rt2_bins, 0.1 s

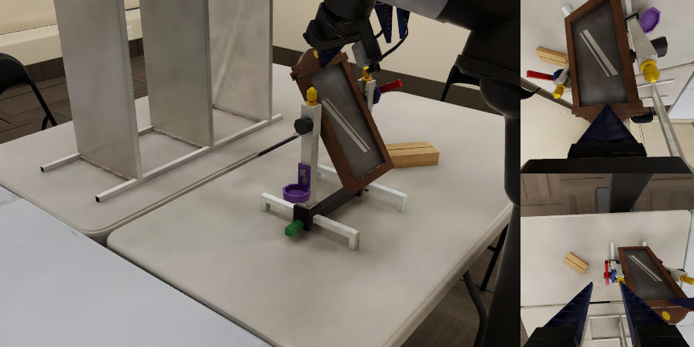R 347 -149 362, -21 2 -98, 1 100 2, 51. L 412 8 325, 42 -26 -87, 38 92 -9, 0. Camera -206 912 640, 58 -68 -45, -76 -65 0

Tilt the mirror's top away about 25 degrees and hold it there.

0 128 128 128 128 128 128 128 127 128 128 128 128 128 255
